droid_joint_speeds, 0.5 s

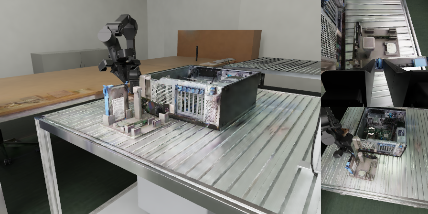R joints -27 99 82 -48 -24 -50, 392 -124 171, 53 19 -83, 44 -89 8, 14. Camera 1390 -309 373, -90 31 -30, 32 95 0

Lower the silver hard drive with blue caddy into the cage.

[-0.01, -0.02, -0.01, 0.02, -0.02, -0.01, 1.00]
